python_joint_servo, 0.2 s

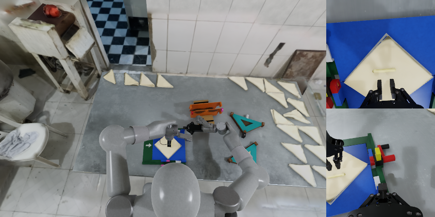R joints 48 48 -66 -68 50 -5 57, 496 -119 65, 19 90 -38, 98 -21 -1, 0. L joints -103 7 122 -85 -67 54 -35, 390 -2 41, 0 -1 -100, -100 4 0, 16. Camera 14 45 1227, 49 -1 -87, -1 -100 0
right.servo_j([0.846, 0.844, -1.144, -1.180, 0.868, -0.093, 0.998])
right.gripper.move(0.000)
left.servo_j([-1.796, 0.119, 2.124, -1.489, -1.162, 0.934, -0.611])
left.gripper.move(0.016)

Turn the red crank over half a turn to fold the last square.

left.servo_j([-1.835, 0.162, 2.124, -1.527, -1.224, 0.953, -0.563])
